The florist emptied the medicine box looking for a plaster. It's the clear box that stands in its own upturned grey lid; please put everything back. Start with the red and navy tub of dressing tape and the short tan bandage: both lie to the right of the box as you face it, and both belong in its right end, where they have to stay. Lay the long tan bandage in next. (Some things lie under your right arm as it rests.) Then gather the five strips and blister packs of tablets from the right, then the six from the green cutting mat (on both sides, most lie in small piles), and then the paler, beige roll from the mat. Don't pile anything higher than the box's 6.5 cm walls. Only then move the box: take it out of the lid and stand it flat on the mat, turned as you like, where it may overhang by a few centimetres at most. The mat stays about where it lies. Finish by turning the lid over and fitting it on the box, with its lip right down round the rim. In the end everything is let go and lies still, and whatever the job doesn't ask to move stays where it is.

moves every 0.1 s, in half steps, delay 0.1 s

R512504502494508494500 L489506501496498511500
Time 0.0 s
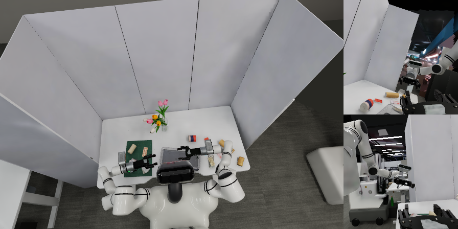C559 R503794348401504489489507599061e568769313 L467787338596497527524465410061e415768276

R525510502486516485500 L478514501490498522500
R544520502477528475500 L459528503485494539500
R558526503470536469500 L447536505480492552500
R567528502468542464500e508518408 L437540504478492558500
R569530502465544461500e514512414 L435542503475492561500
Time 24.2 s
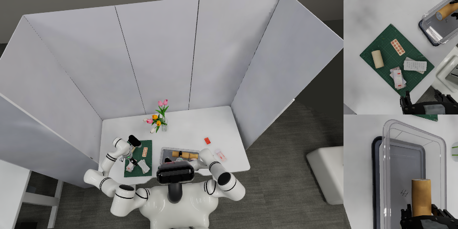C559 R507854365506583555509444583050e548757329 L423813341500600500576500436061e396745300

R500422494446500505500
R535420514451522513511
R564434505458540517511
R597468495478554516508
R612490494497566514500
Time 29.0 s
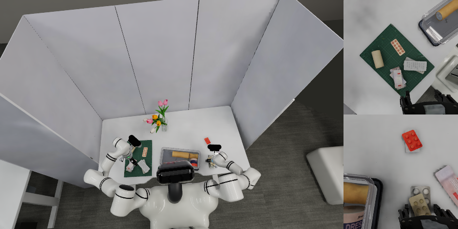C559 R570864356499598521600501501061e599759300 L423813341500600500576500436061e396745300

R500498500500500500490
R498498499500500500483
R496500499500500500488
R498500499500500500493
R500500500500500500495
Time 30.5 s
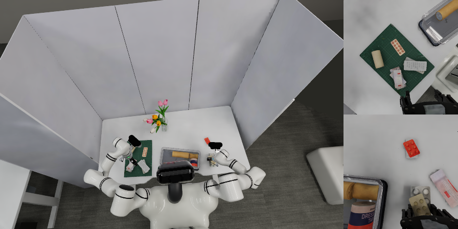C559 R569853356499598521600501501046e603755301 L423813341500600500576500436061e396745300

R504498501
hold
hold
hold
R484488503
R465476503
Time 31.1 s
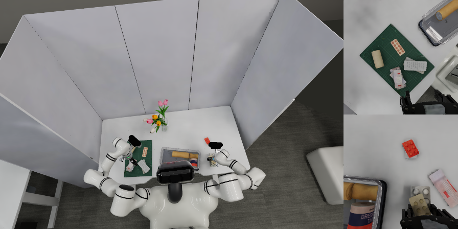C559 R569852356500598521600500500046e603756301 L423813341500600500576500436061e396745300

R429454510501500504500
R409440511500502506500
R390436513502500507500
R382442511e428534545
R373456512502498505500e409540545
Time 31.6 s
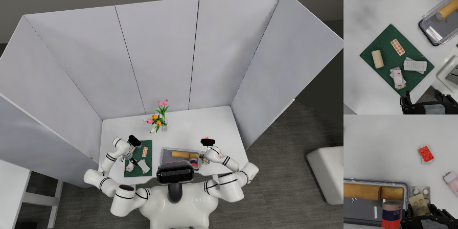C559 R551840357498598521600503498046e595759309 L423813341500600500576500436061e396745300

R364470509501502509500
R362484508499502508500
R364494509500500506500
R365498507500500506500
R363498504500500506500
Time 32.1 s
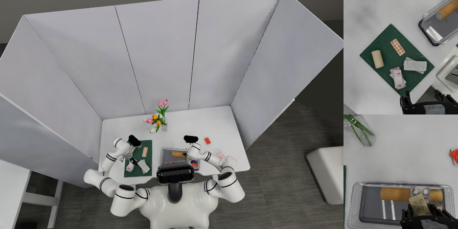C559 R519835360493597522600508494046e570764320 L423813341500600500576500436061e396745300

R363496506502500507500
R361496505502500507500e402470534
R380520504500498506500e417470527
R403542505501496504500
R449568500
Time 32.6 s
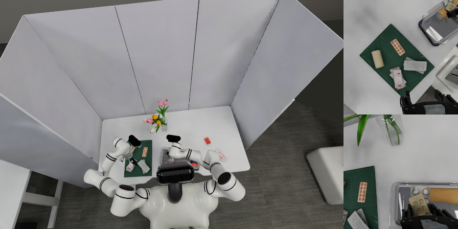C559 R486840363489597522599513492046e547760327 L423813341500600500576500436061e396745300

R478578497
R496578499
R493568502
R493548502
R492532504
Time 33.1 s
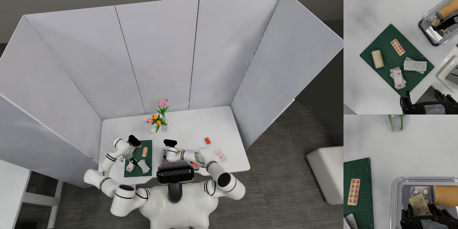C559 R483857362488597522599513493046e540756329 L423813341500600500576500436061e396745300

R493516502502500501514
R494500506502500501505
R496498501
hold
hold
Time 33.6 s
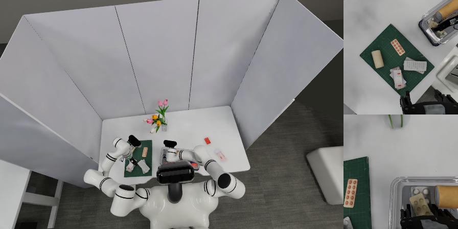C559 R483860363488597523599514493052e537752331 L423813341500600500576500436061e396745300

hold
R498476499
R499452497
R502414505
R506386508
R552406514501490498507
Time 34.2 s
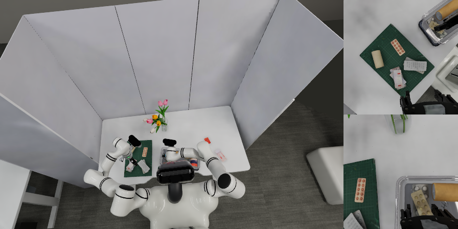C559 R482847361488597522599514493052e543748336 L423813341500600500576500436061e396745300

R600440515501482496507
R641478520501484492505
R644494517501482492500
R645502514500484494500
R644502511499484496500
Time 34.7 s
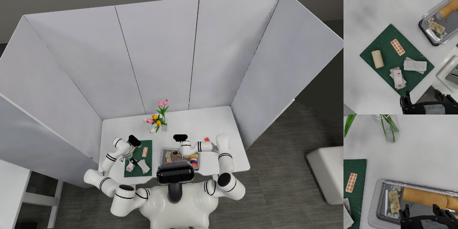C559 R507836363487597520599511511058e568740342 L423813341500600500576500436061e396745300

R647506510500482494500
R647510510500484494500e613478454
R645520509500484494500e602484444
R644530507500486494500
R640536505498486493500
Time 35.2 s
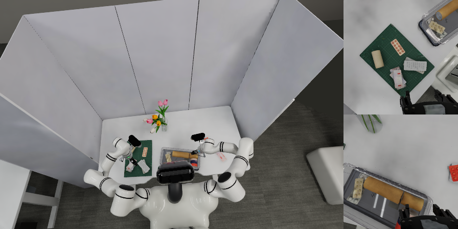C559 R542839366488598518595506531058e595735334 L423813341500600500576500436061e396745300

R640540505498486493500
R637540507499486496500e546496450
R638542505499486496500e538506452
R626546501499490496500
R616548501499490496500
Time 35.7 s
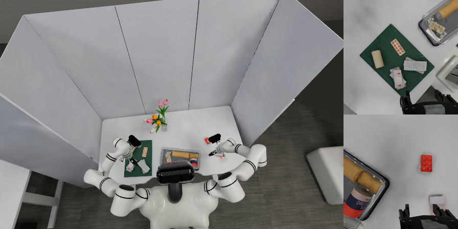C559 R576849368490598516588501548058e607732323 L423813341500600500576500436061e396745300

R577546499499494497500
R539544496
R506526496
R500510494
hold
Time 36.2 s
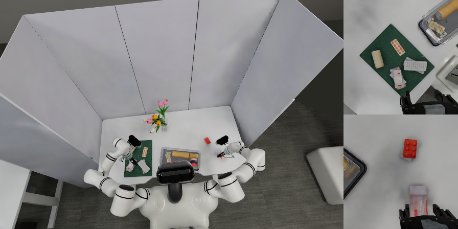C559 R590858368491598515585500552058e607738320 L423813341500600500576500436061e396745300

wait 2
R501506498
R498510499
R498510499
R497508501
R499510502
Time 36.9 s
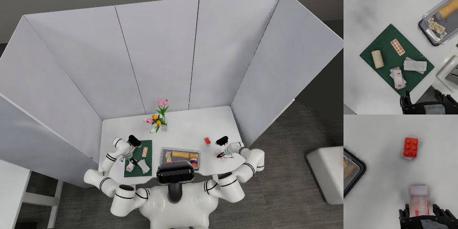C559 R590860368491598515586500552058e606739320 L423813341500600500576500436061e396745300

R497508501
R497508501
R499510504
R497508503
R495506502
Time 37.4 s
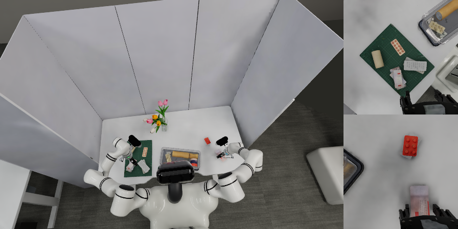C559 R590862368491598515586500552058e605741320 L423813341500600500576500436061e396745300

R497504503
R499504502
R499504504
R499504502
R497504501
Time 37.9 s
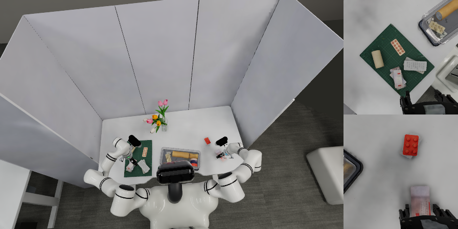C559 R590864368491598515586500552058e604743320 L423813341500600500576500436061e396745300

R497504501
R497506501
R500500500
R500500500
hold
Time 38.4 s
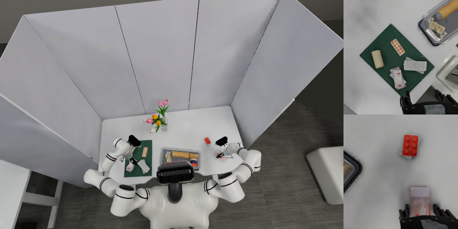C559 R590864369491598515586500552058e603743320 L423813341500600500576500436061e396745300

hold
R501500498500500500488
R501500498500500500488
R499500497500500500484
R499500497500500500490
